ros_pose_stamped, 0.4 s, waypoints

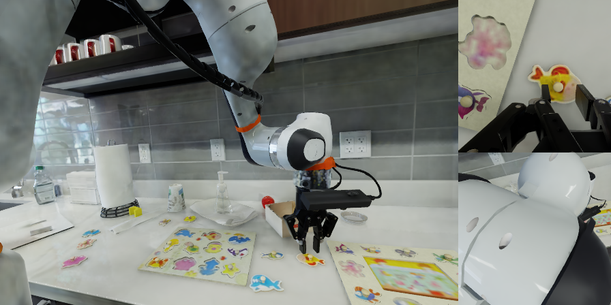R 486 -272 36, -2 4 -100, -53 85 4, 30. Camera -8 -313 352, 88 46 -11, 46 -89 -7
pose: {position: {x: 0.4858, y: -0.2722, z: 0.0361}, orientation: {x: 0.275, y: -0.961, z: -0.021, w: 0.005}}
gripper: {position: 0.0296}

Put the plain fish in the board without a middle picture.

pose: {position: {x: 0.4855, y: -0.2732, z: 0.0204}, orientation: {x: 0.269, y: -0.963, z: 0.000, w: 0.001}}
gripper: {position: 0.0301}
